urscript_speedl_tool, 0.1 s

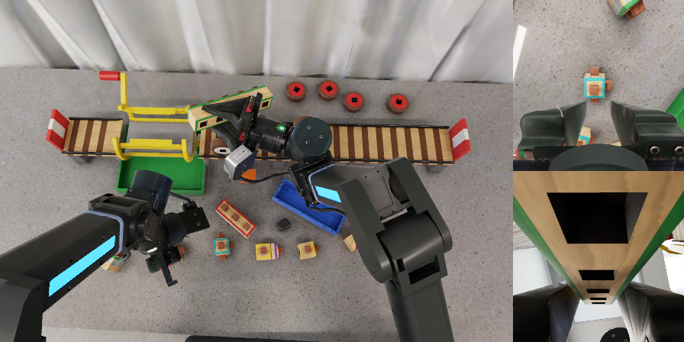R -91 597 315, -95 -12 29, -19 95 -23, 31. L -192 759 105, 0 100 -2, -42 2 91, 28. Camera 845, -1 94 33, 100 1 0

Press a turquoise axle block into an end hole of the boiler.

speedl(in_tool([0.000, 0.000, 0.000, 0.00, 0.00, 0.00]), a=5) # right
rq_move(254) # right
speedl(in_tool([0.012, -0.018, 0.074, 0.00, 0.00, 0.00]), a=5) # left
rq_move(172) # left
